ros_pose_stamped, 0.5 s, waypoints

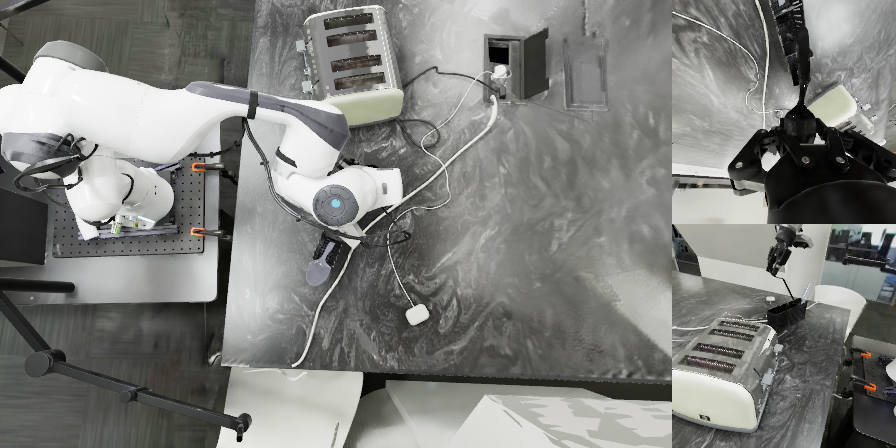R 634 -50 280, 25 38 -89, -72 69 9, 58. Camera 540 -327 1255, 1 17 -99, 100 -4 0
pose: {position: {x: 0.6337, y: -0.0501, z: 0.2801}, orientation: {x: -0.372, y: 0.898, z: 0.130, w: 0.194}}
gripper: {position: 0.0577}

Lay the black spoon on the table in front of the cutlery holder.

pose: {position: {x: 0.4907, y: -0.0419, z: 0.2200}, orientation: {x: -0.388, y: 0.921, z: 0.016, w: -0.011}}
gripper: {position: 0.0171}
